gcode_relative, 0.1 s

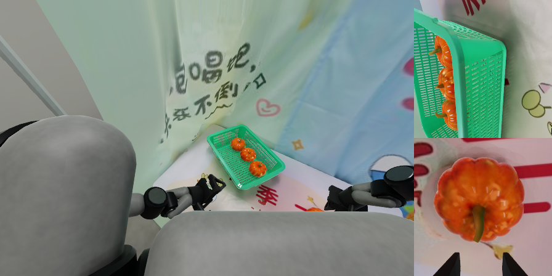R 249 -401 117, 0 0 -100, 58 82 0, 27. L 301 22 147, 36 -73 -58, -26 52 -81, 89. Base. Camera 66 61 686, 69 0 -72, 0 -100 1

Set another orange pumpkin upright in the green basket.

T1 G91 G1 X2.1 Y-2.6 Z-3.3 A0.0 B-0.5 C-0.3 S28.2
T2 G91 G1 X0.0 Y0.0 Z0.0 A0.0 B0.0 C0.0 S90.0
